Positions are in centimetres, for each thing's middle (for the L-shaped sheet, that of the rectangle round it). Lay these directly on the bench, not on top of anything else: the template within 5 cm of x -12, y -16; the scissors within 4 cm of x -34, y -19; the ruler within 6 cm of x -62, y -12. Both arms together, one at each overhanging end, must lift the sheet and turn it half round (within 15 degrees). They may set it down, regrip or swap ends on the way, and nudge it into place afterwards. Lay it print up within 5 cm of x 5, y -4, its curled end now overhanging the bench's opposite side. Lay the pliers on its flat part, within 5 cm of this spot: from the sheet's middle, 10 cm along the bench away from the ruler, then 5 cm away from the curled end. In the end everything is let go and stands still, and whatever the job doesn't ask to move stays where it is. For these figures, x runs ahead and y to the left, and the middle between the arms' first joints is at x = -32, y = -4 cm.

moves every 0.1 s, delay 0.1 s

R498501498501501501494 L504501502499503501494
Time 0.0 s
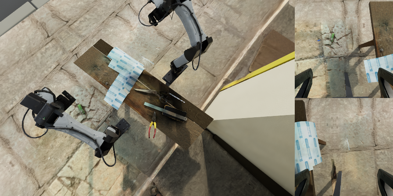C580 R513686400467589532569499573098 L393686271468589533568498573098

R497502496502501501494 L508502504499505501494
R494504491503503502488 L517504508497511503488
R492502486505504504488 L524503511497516505488
R491503480506506506488 L531502512496521508488
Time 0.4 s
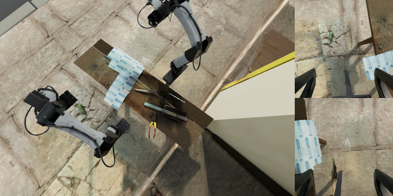C580 R511690398467589532568500573083 L398689274472590533575499566083

R490505478505507506488 L533502511496523509488
R488509475502507505488 L533504510496524509488
R486512475500507505488 L532505509496524509488
R484514474498506503488 L532507508496524509488
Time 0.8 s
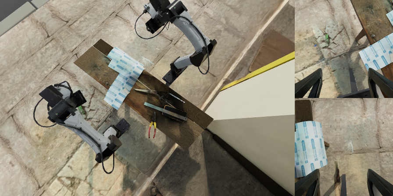C580 R504695387463587533568501573062 L412691278477590536591507541062

R484513474497505502488 L533507507496525508488
R483512474496504502488 L532508505496524508488
R483511474496503501488 L532508504496524508488
R482512473495503499489 L532509503497524507491
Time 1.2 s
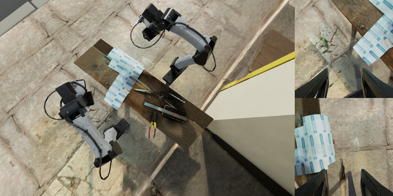C580 R499700378464589528567504574046 L422695281482591536598512517046

R481513474494502497494 L531509503497524507500
R481516473494502495500 L531510502497525506500
R482516472494501495500 L530510502497525506500
R483514471494501495500 L530510502497525506500
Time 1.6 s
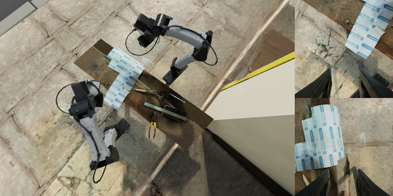C580 R492706367468593520564506576040 L434699281489593535598516489042

R483513471494501494500 L531510501497524505500
R482512470495501494500 L531510501497524505500
R480509470495502495500 L530510500497524505500
R479505469496502497500 L530510500497524504500
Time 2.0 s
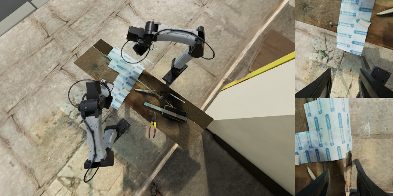C580 R488713356478597513562504578040 L446704282495595532590518461042

R478505469496502497500 L531511501496524504500
R479506468496502497500 L532512501496524504500
R479508467495503497500 L533513502495524504500
R480509466495503497500 L533513502495524504500
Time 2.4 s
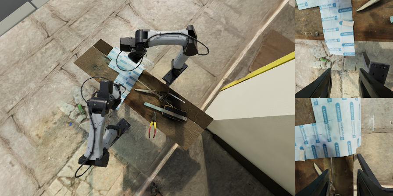C580 R482718345485599509561502579040 L457707281501596527576517437042

R480509465495503497500 L534512503495524504500
R481509465496503498500 L536513502495524504500
R481510464496504498500 L538513503496524504500
R482511465496504499500 L539512503496524503500
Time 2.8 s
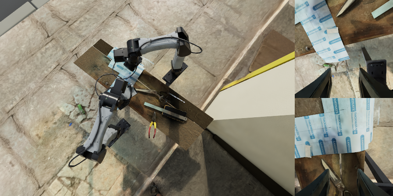C580 R478724334493600506561500579040 L470712281503598518555514418042

R481512465496505499500 L540512502496523503500
R485506475496504501500 L528506503498516502500
R484505475496504502500 L530504504500516501500
R484506473497504502500 L535503505500518500500
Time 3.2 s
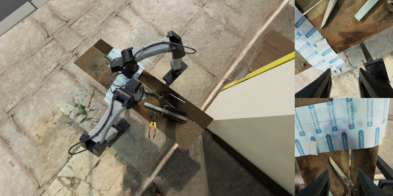C580 R475730325497600504563499577040 L481718280501600510534509406042

R485506475497503502500 L534502505501516499500
R486509474497504501500 L535504504500516499500
R485509474497504501500 L538504502500517499500
R485508474497504501500 L538505503500516499500
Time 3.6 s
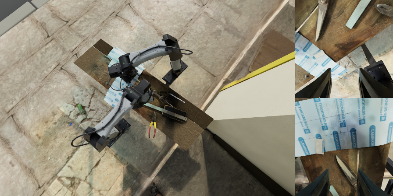C580 R473735318500600503565498576040 L491722280500600506516506402042

R487510474497504501500 L539507501499517499500
R487510474497504502500 L541508499499517498500
R487510474497504502500 L542508498499517498500
R489511477497504502500 L543510496499517498500
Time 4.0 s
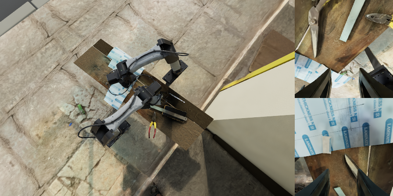C580 R472739312501600501566498575040 L501727279498600503501503400042

R489511480497504502500 L544511495499517498500
R491512482498503502500 L545513493498518498500
R493514485498503501500 L543516491498517498500
R494516487 L542519490498516497500
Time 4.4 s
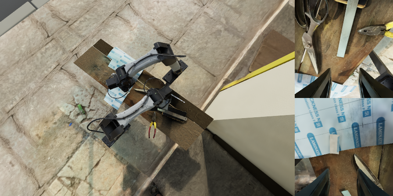C580 R469744307499600499568501574040 L513734276496600501483501401042

R497517490 L540519490498515497500
R500515493 L529511494498511497500
R502516495 L522512496499508496500
R500516495 L520513498499506495500
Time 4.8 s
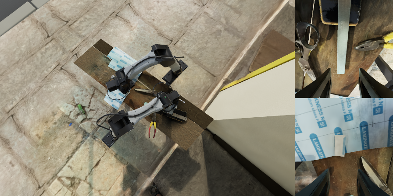C580 R468748305499600498568502573040 L520740274496600500471499404042

R500517496 L517517496499506497500
R501516496 L511521493497505500500
R502513496 L506520494497504500500
R501510496 L504517495497503500500
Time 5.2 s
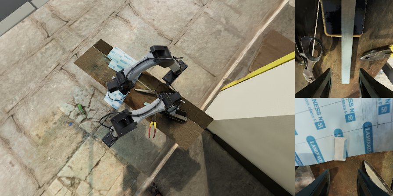C580 R468752304499600499569502573040 L525745274498600501468501405042

R501509496 L502514495498502500500
R501509497 L503513495
R501509497 L502513496
R501509497 L502513496
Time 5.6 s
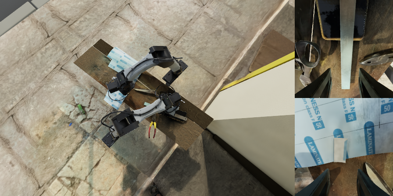C580 R468753304499600499569502573040 L525749274498600501467501406042

R501509497 L502513496
R501507497 L502510496
R501506497 L502507496
R501505497 L502505496
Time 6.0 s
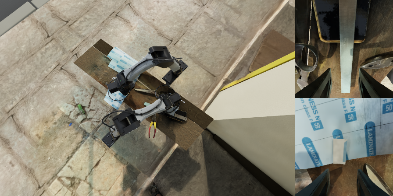C580 R468754304499600499569502573040 L525751274498600501467500406042

R501505497 L502505497
R500505497 L502505497
R501504498 L502504497
R500502499 L501502497
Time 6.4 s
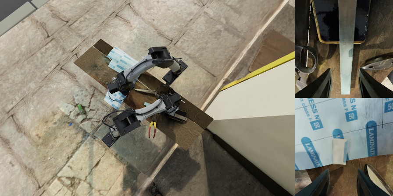C580 R469755304500600499569501573040 L525752273498600500467500406042

L501501498
hold
hold
hold
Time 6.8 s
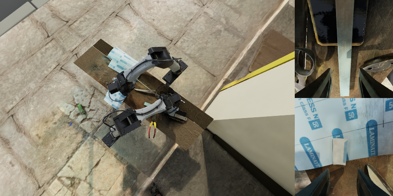C580 R469755304500600499569501572040 L525752273498600500466499406042

hold
R498502498500502500508 L501504500
R497504497500504500508 L502509500500501500500
R495507496500506500500 L501514499
R494507495499507501500 L500515499
R494508496499506501500 L499513499
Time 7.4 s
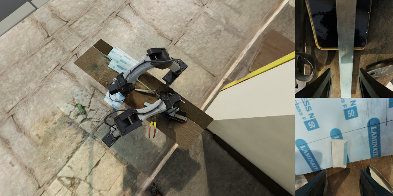C580 R468759303500600499573500569047 L526756273499600500465499406042

R495508497499504501500 L499511499
R497509498 L499509499
R499509499 L499508499
R501509500 L499507500
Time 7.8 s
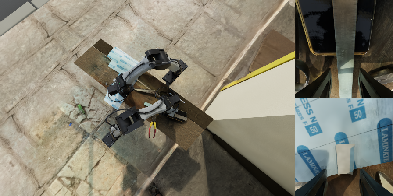C580 R466761302499600498574502567047 L526759273499600500465499406042

R503509501 L499507500
R503506501 L499505500
R503505501 L499503500
R503505501
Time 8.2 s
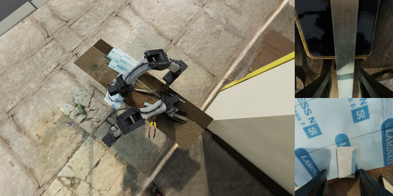C580 R466762302499600498574502567047 L526760273498600500465499406042

R503505502
R503505502501500499494 L500500500500500500494
R503505501501500499494 L500500500500500500494
R503504501501500499488 L500500500500500500488
R502504500500500500488 L500500500500500500488
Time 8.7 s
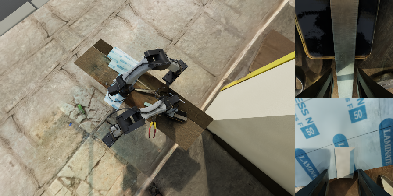C580 R467762302500600499575501566038 L526761273498600500465499406032

R501504500500500500488 L500500500500500500488
R500504499499500500488 L500500500500500500488
R500504498499499500488 L500500500500500500488
R499503498499499500488 L500500500500500500494
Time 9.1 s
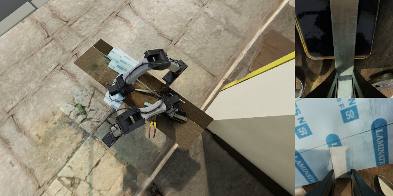C580 R468762303500600500575500566022 L526761272498600500465499406023

R498503498499499500488 L500500500500500500494
R498503498499499500494 L500500500500500500494
R499503498499499500494 L500500500500500500504
R499496498499499500494 L500493500
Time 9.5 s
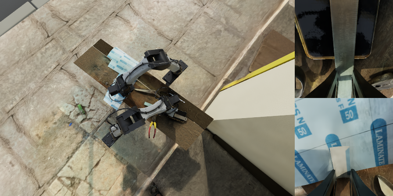C580 R468762303500600500575500566022 L526761272498600500465499406023

R499488498499499500504 L500485500
R498476498 L501473501
R498464497 L503461502
R494465496498500503500 L509463506503500496500
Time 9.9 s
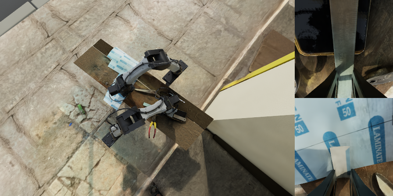C580 R469760303504600500575497566022 L523758271493600496465494406023

R490471496498500505500 L513469508504500493500
R491475497498499505500 L512475507504500493500
R492476497498499505500 L509478506503500494500
R492476497498499505500 L509478506503500494500
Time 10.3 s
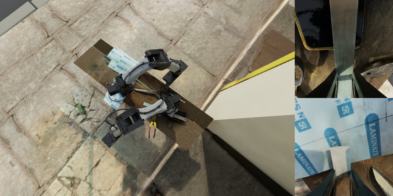C580 R469759303504600500575498566022 L524756271494600497465495406023

R492476498499500505500 L509478506503500494500
R492478498498500505500 L509481506503500494500
R494483498499500505500 L505489503502500497500
R497490500 L501497501
